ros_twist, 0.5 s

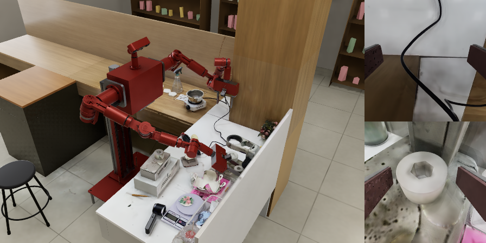R 712 -8 54, 70 41 -58, 51 -86 1, 69. L 401 409 166, 0 -2 -100, -100 -3 0, 94. Camera 1216 -1296 1299, -46 68 -56, 83 56 0

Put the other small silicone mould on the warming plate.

right_twist: {linear: {x: 0.004, y: 0.005, z: -0.002}, angular: {x: 0.01, y: -0.01, z: -0.03}}
right_gripper: {position: 0.042}
left_twist: {linear: {x: 0.000, y: 0.000, z: 0.000}, angular: {x: 0.00, y: 0.00, z: 0.00}}
left_gripper: {position: 0.094}
